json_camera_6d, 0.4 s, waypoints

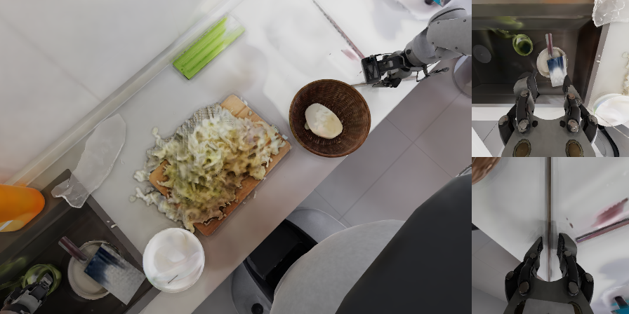R 425 -234 919, -30 22 93, -15 -97 18, 29. L -455 299 687, -26 -8 96, 72 -68 14, 48. Camera 1064, 0 -20 -98
{"right": {"position": [0.425, -0.234, 0.919], "rotation": [-0.942, 0.084, -0.324, -0.150, -0.972, 0.182], "gripper": 0.029}, "left": {"position": [-0.455, 0.299, 0.687], "rotation": [-0.644, -0.728, -0.235, 0.720, -0.680, 0.137], "gripper": 0.048}}

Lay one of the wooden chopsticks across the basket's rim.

{"right": {"position": [0.425, -0.233, 0.919], "rotation": [-0.942, 0.084, -0.324, -0.150, -0.972, 0.182], "gripper": 0.000}, "left": {"position": [-0.455, 0.299, 0.687], "rotation": [-0.644, -0.728, -0.236, 0.719, -0.681, 0.137], "gripper": 0.048}}
